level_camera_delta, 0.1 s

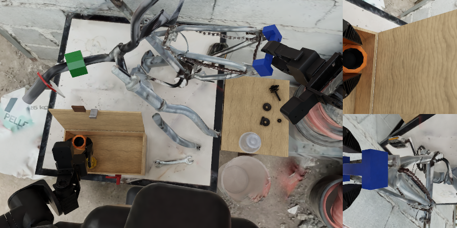R 264 698 319, -43 66 61, -63 -70 32, 50. L -312 959 115, -11 70 71, 99 9 6, 47. Camera 1051, 0 98 22, 100 0 0

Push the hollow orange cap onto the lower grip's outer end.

R500500500500500500501 L501484500500500500455
